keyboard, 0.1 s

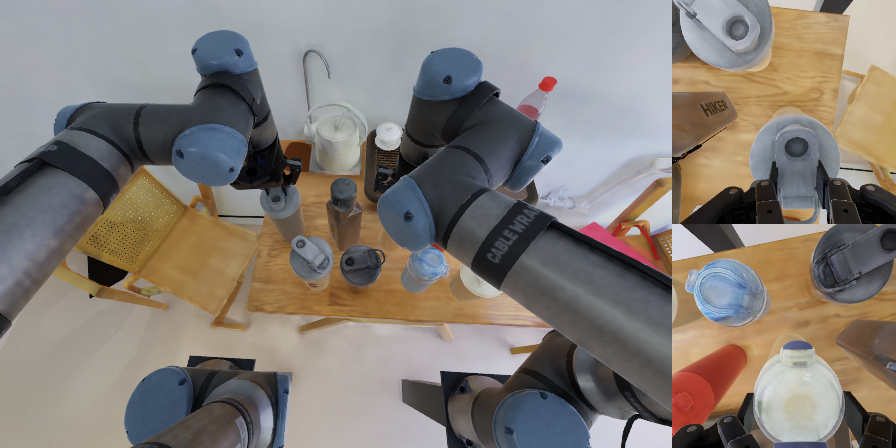R 132 543 326, 0 100 0, -97 0 23, 77. L -151 529 358, 0 100 0, -100 0 -6, 34. Camera 752, -3 89 45, 100 3 0

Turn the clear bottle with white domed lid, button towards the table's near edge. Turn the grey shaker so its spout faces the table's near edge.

R> d1 x40 L> x26
